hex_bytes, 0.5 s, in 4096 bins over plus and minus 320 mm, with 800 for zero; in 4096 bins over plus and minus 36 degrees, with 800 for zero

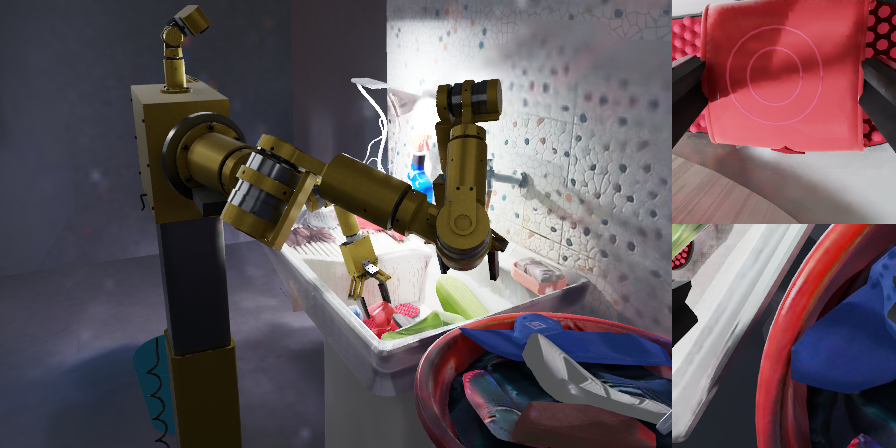R 273 524 1119, 22 97 13, 84 -11 -53, 91. L 119 830 1543, 31 95 -9, -75 18 -64, 73. Camera 881, 0 34 94, 100 0 0

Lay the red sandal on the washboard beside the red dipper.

8008008008008008000007B17CC71F74885FA79A39
